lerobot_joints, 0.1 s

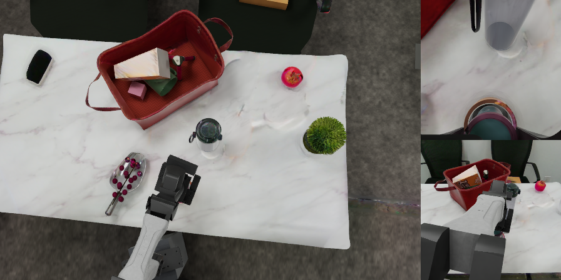R joints -33 73 47 -35 2 3, 222 -151 89, 39 -30 -87, -60 -80 0, 74. Camera 109 -229 1534, 16 -4 -99, -25 -97 0
{"j1.pos": -33.5, "j2.pos": 72.7, "j3.pos": 47.3, "j4.pos": -35.5, "j5.pos": 1.8, "j6.pos": 2.7, "grip.pos": 100}

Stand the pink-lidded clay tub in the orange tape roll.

{"j1.pos": -33.7, "j2.pos": 72.6, "j3.pos": 48.8, "j4.pos": -37.7, "j5.pos": 1.5, "j6.pos": 2.6, "grip.pos": 100}
